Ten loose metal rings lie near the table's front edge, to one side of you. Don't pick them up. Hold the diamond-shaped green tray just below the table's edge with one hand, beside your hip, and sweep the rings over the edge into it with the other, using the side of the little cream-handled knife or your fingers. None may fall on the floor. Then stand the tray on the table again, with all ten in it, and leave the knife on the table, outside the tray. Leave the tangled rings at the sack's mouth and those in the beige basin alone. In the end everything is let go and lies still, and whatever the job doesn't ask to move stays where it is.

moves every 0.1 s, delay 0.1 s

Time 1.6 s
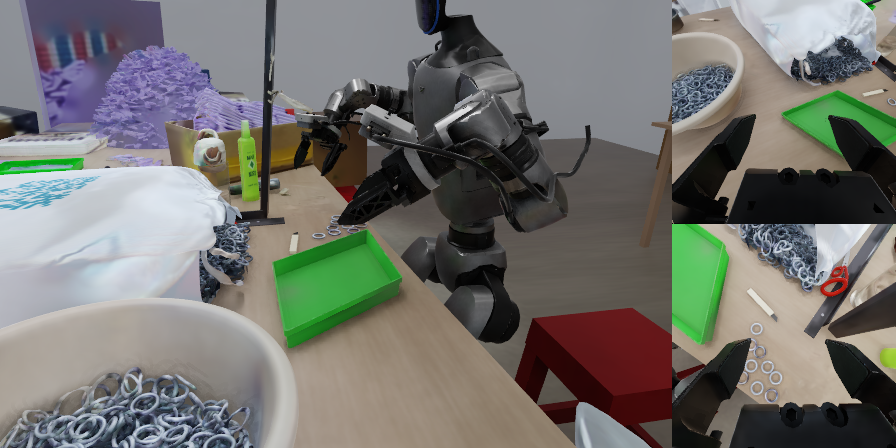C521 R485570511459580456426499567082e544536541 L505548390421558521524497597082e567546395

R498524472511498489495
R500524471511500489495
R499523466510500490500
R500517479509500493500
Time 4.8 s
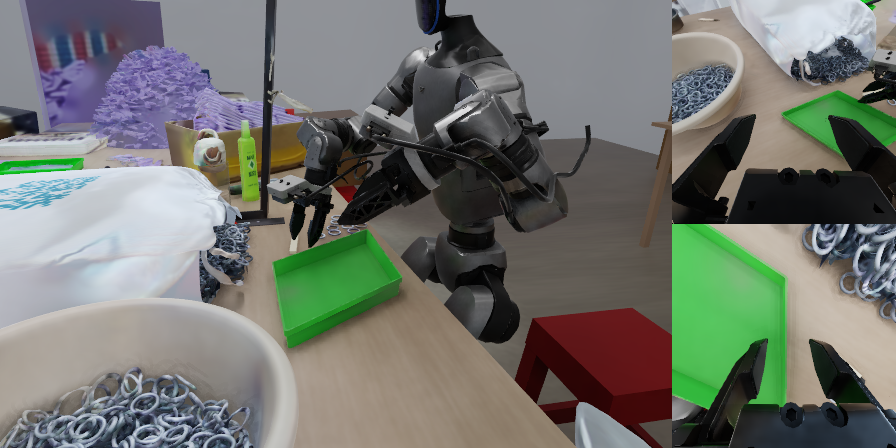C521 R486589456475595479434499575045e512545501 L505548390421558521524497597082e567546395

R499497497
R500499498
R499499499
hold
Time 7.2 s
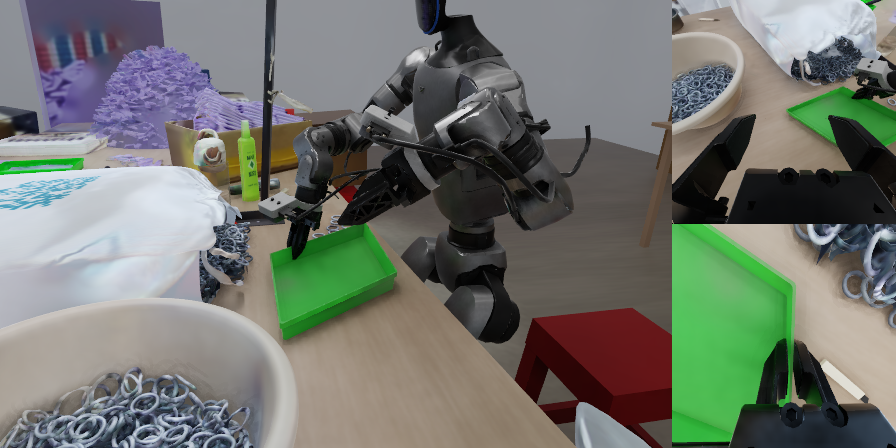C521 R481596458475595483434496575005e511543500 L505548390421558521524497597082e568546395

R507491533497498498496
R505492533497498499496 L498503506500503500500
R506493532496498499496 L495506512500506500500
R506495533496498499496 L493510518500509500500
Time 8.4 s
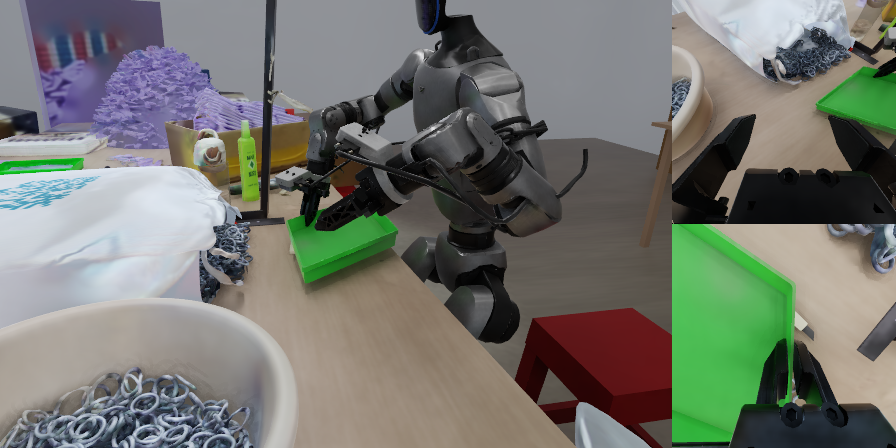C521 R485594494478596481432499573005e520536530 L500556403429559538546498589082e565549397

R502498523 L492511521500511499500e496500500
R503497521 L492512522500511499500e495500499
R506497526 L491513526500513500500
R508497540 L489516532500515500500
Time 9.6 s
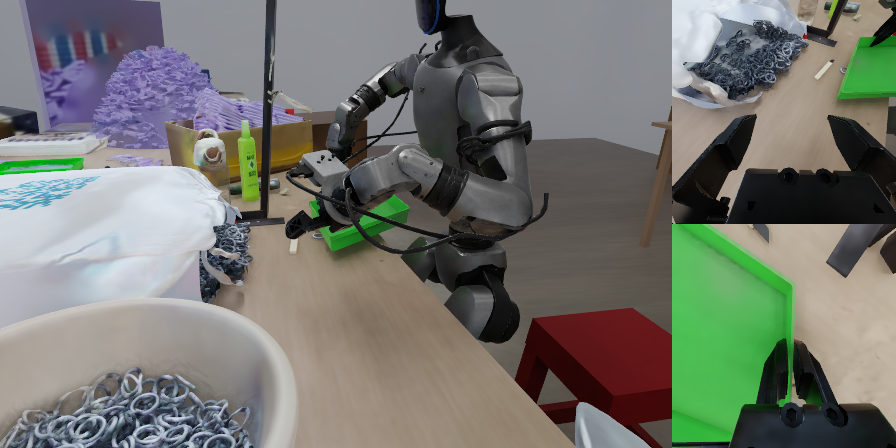C521 R496594524479595478430501572005e535519544 L491569427451560563578498563079e556552399

R507496525 L493513526499511500500
R507496521499500503496 L494514527499511500490
R513496528 L493515531499512500490
R522497537 L490519538500515501494
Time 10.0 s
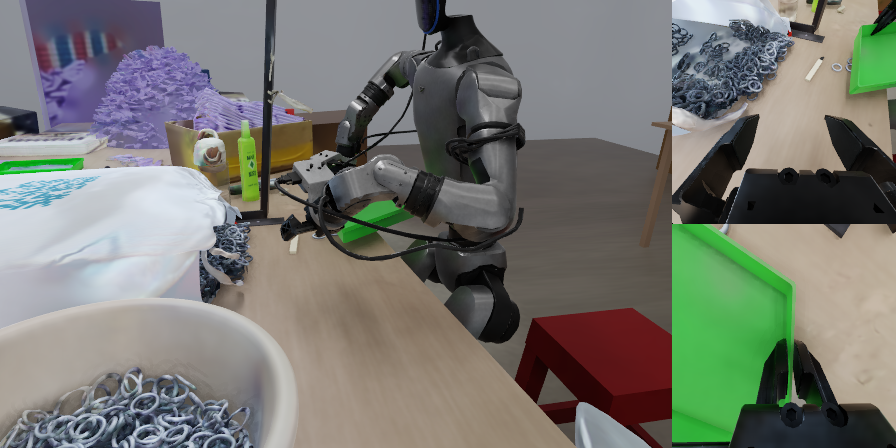C521 R502594533479595478430501572005e539514545 L488574436460561569585498552071e550553402

R511496525 L494514527499511501500
R512497524 L495514527499510501491
R518498529 L494515531499511501491
R527498538502500500496 L491517540500514501494
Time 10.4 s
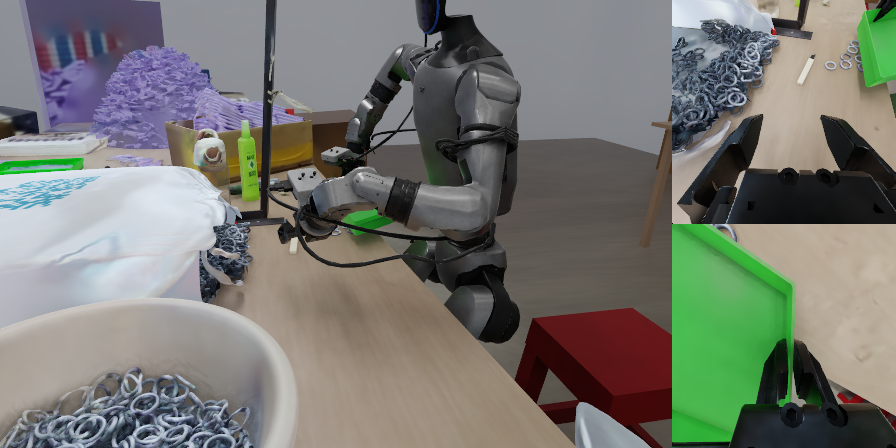C521 R508593541477595477430500571005e541511546 L486580446469561573591498541063e545554406

R517497527 L494513528499510501500
R516497527e512503502 L495513528499510501490
R519498528e514506502 L495513528499510501491
R521498533 L493512532500511501494
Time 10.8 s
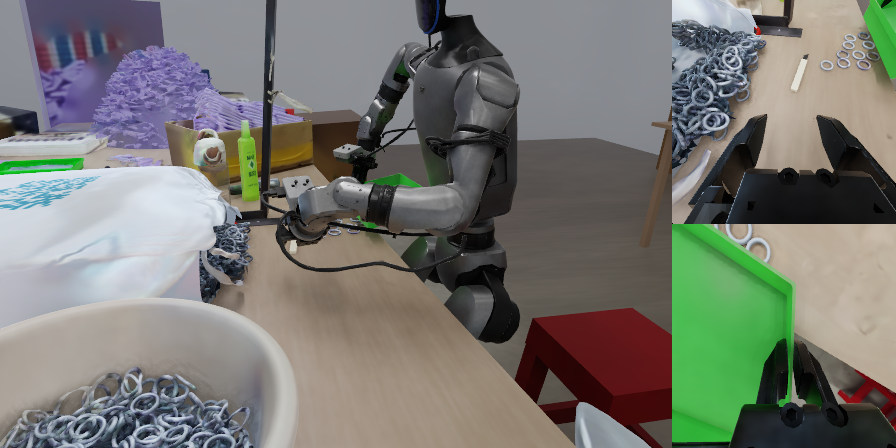C521 R516594549477595476430501571005e544511546 L483586455477561576595497530053e539555411

R513496529 L495511527499510501500
R511497521 L497507520500507501500
R514498520 L497505517500507502494
R513498518 L497503516500506502494
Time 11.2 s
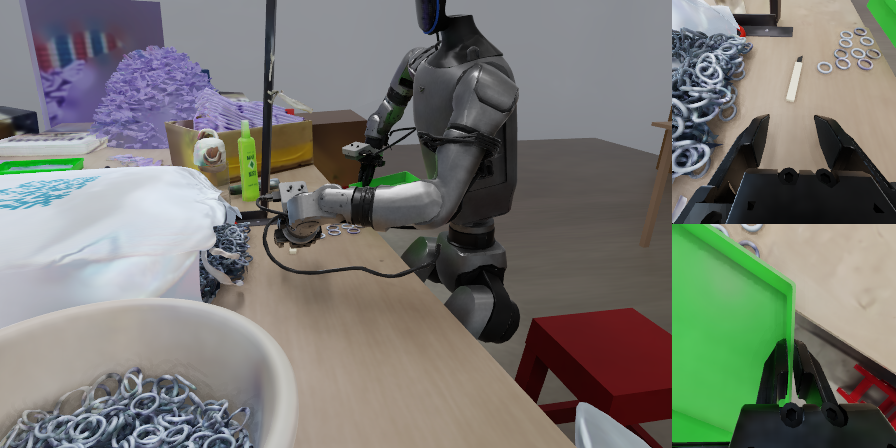C521 R519593556476594477429499571005e548513546 L482591462484562577597497522049e534555416

R514498518502501498496 L496501517500506502500
R513498517502501498496 L497500515500505502500
R512498516503501498496 L497499513500505502500
R511498515503501498496 L497498512500505502500
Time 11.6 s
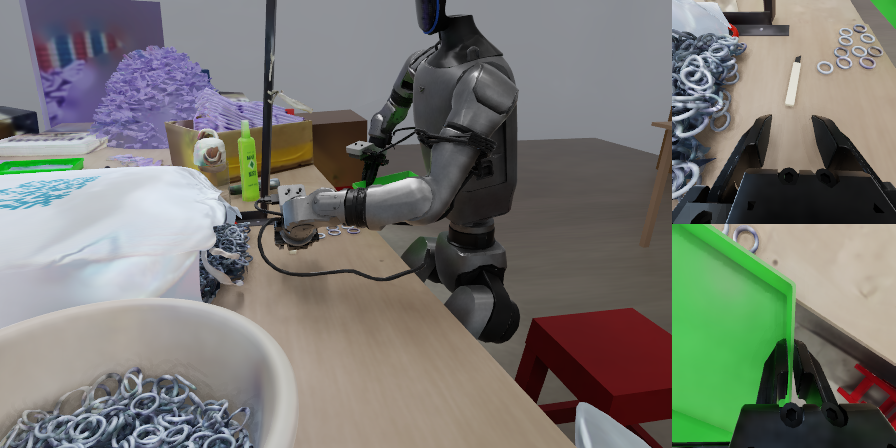C521 R522594559476594476429500571005e549515546 L481593465488562578598497518044e531554419

R510498514503500498496 L497498513500505502500
R511498514502501498496 L497498513500505502500
R510498513502501498496 L498498512500504502500
R508498512503501498496 L498496510500503502500
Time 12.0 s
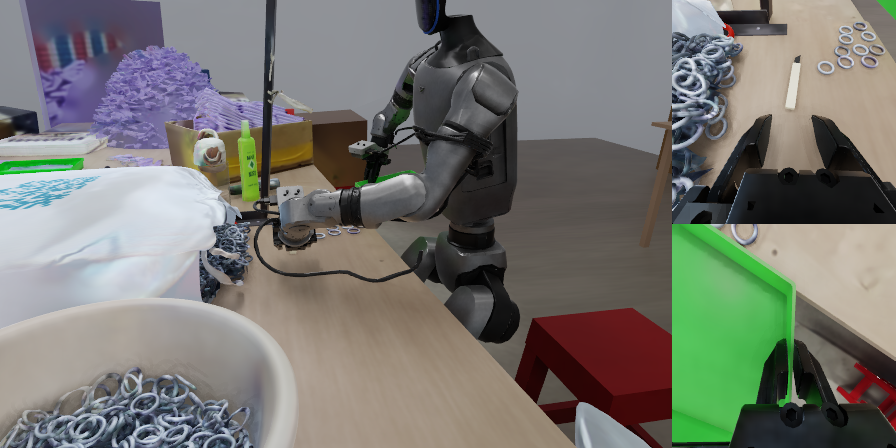C521 R523594561476594476429500570005e550516546 L481594467490562578599496516044e529554421

R506498510503501498496 L498495508501503502500
R506497509503501498496 L498494508501503503500
R506497509503501498496 L498494508501503503500
R506497509503501498496 L498493508500503503500
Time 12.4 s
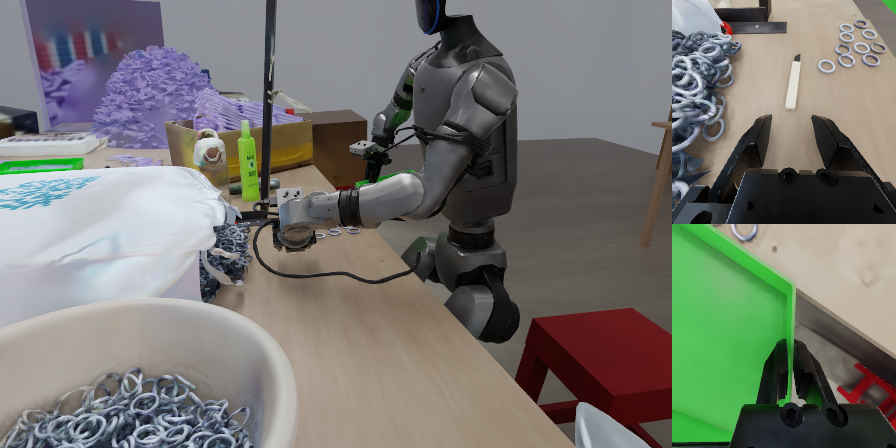C521 R524594561476594476429500570005e550517546 L481595468490562578599497515044e529553421

R504498507 L499494506
R502499505 L499496504
R501499503 L500499502
R501499502
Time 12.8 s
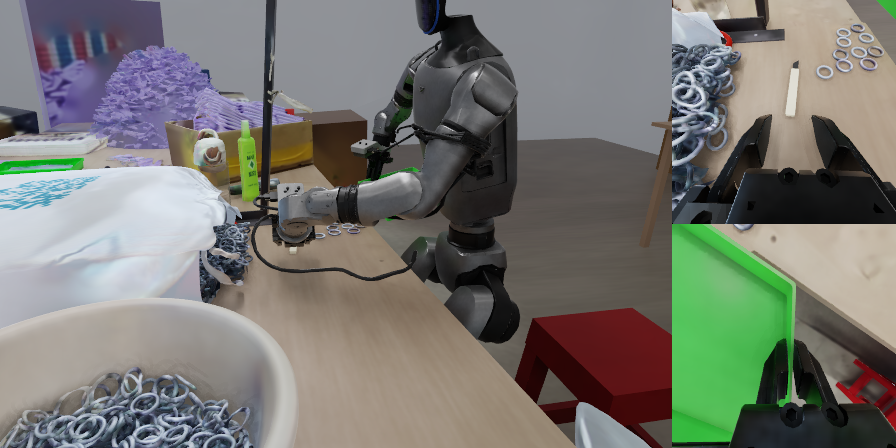C521 R525593563477595478429499570005e550516546 L480593469490562578599499513044e528553422

hold
hold
hold
hold
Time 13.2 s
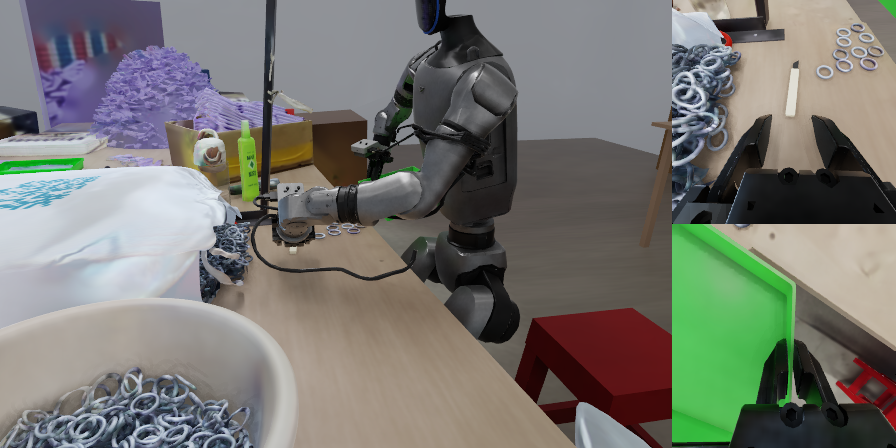C521 R525593563477595479429499571005e551517546 L480593469491562578599499513044e528553423

R500507500 L499505508501498500500
R501514501 L498511516500497500500
R503519502 L498516521500496500500
R507520502501499498496 L497519520499496500500
R505518501 L498518512
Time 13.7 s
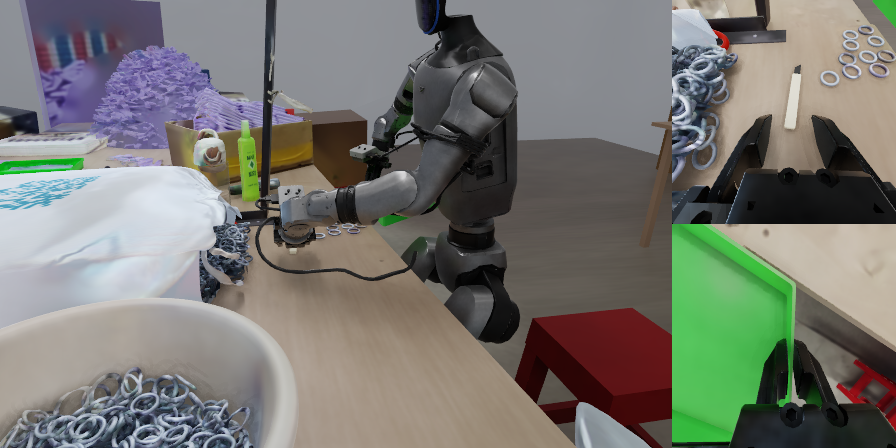C521 R524597563475594478430498572005e551522546 L480596476488561578599499516044e527553426

R503518499 L499517505
R502517498501498498496 L501512498
R502516498501498498496 L502506500
R504511499501498498496 L502503499
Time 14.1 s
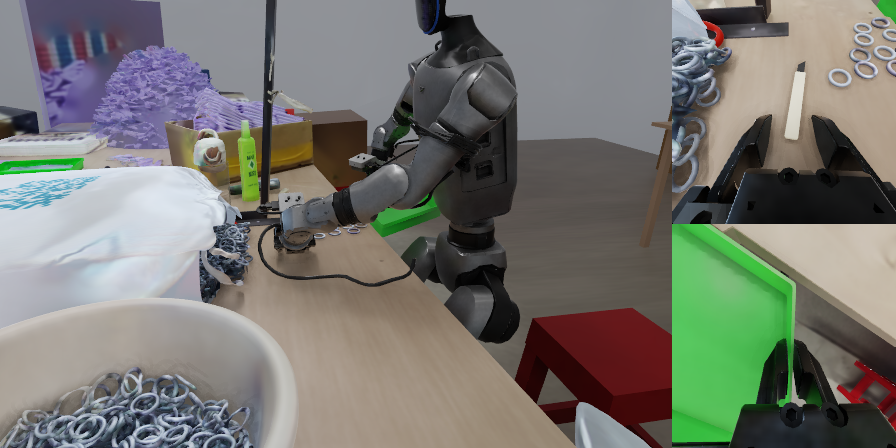C521 R523604563475594479430497571005e550529544 L479600478486561578598500517044e525552431

R503509498 L502503498
R501508497 L501503498
R499508495 L502503498
R501506497 L502503498
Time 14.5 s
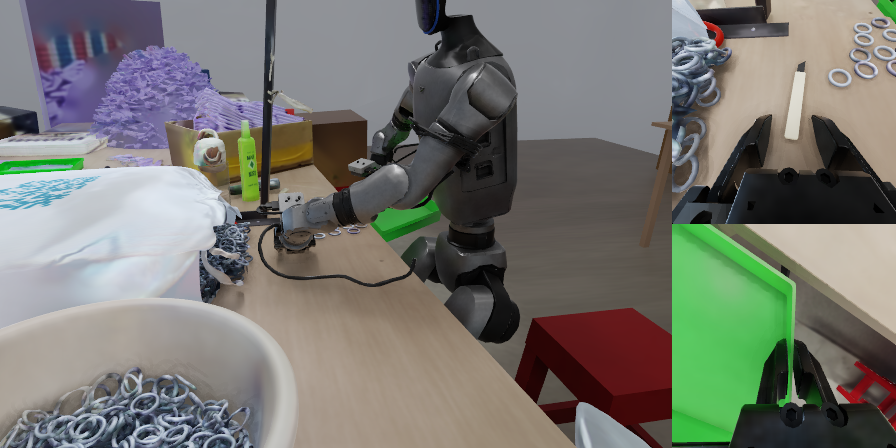C521 R523606562475595479429497571005e549531543 L479600478486561578598500517044e526552431

R501505498 L501503499
R500506497 L501503499
R499506496 L501503498
R499506496 L501503498
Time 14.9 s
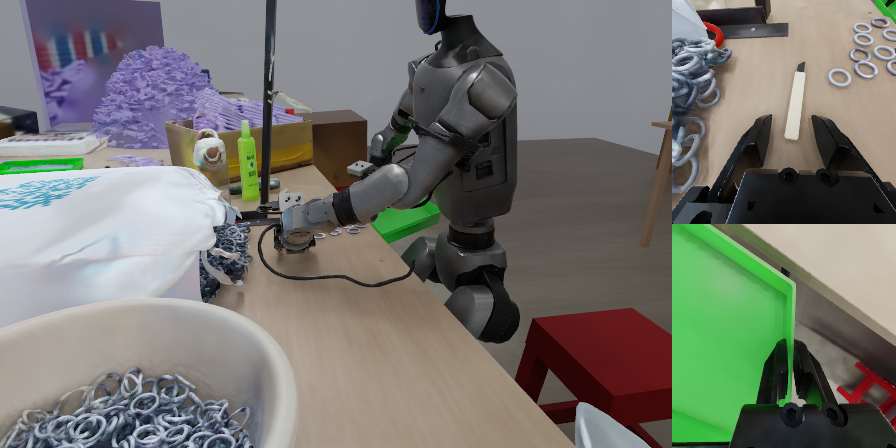C521 R522608561475595479429497571005e548533543 L479600478486561578599500517044e525552431

R501504497 L501503499499499499460
R502503498 L501502499500499499460
R502502498 L501502498500499499469
R502501499 L501502498500500499487
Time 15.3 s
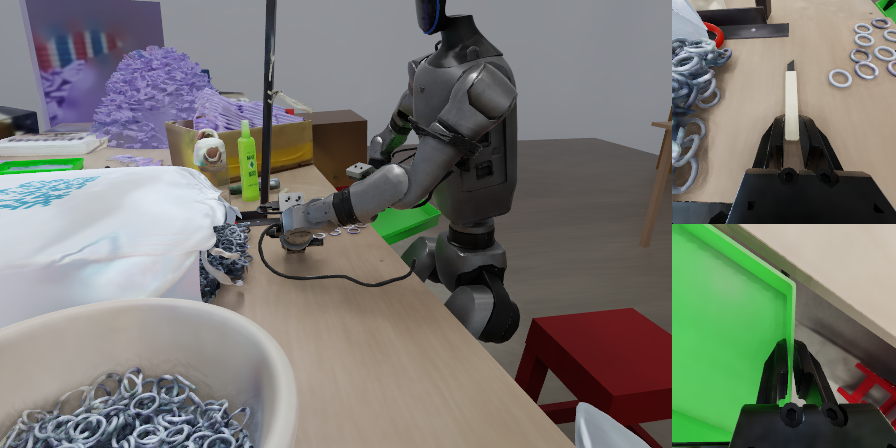C521 R522609561475595479429497571005e548533542 L479600478486561578598500518014e526552431

R502501499 L502502498500500499487
L501502498499500499487
hold
L501502498
